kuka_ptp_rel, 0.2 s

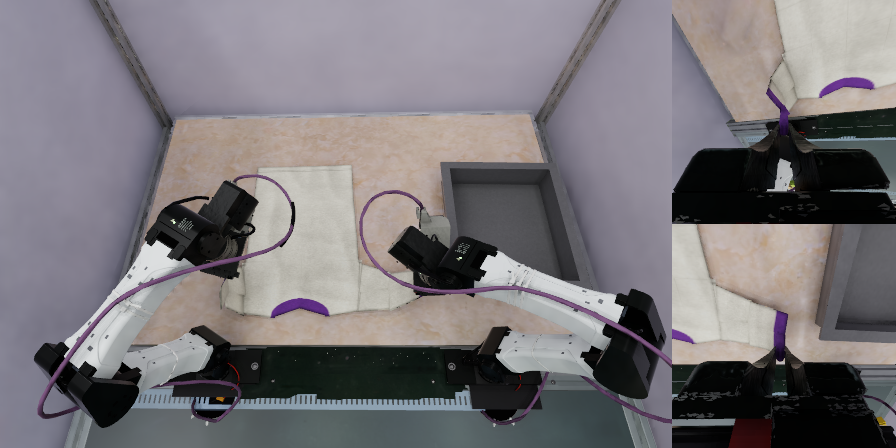R joints 55 66 49 -57 24 50, 156 -159 108, 47 -1 -88, 2 -100 3, 11. L joints -32 60 68 -82 -16 -15, 154 257 193, 36 11 -93, -22 -96 -19, 12. Camera -173 7 947, 50 3 -87, 1 -100 -3

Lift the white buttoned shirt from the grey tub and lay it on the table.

R: PTP_REL {A1 0.08, A2 0.03, A3 0.06, A4 0.08, A5 0.16, A6 -0.01}
R: GRIP(0.0)
L: PTP_REL {A1 -14.60, A2 13.40, A3 3.84, A4 -3.21, A5 -5.18, A6 -19.94}
L: GRIP(0.0)
